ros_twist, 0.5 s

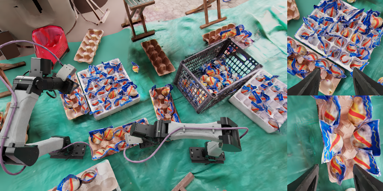R 51 -9 138, 9 35 -93, 95 24 18, 49. L 283 341 292, 52 -30 -80, -50 -87 0, 46. Camera -132 -14 966, 47 -1 -88, 3 -100 2

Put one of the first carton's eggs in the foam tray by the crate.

right_twist: {linear: {x: 0.000, y: -0.001, z: 0.002}, angular: {x: 0.00, y: 0.00, z: 0.00}}
right_gripper: {position: 0.049}
left_twist: {linear: {x: 0.000, y: 0.000, z: 0.000}, angular: {x: 0.00, y: 0.00, z: 0.00}}
left_gripper: {position: 0.047}
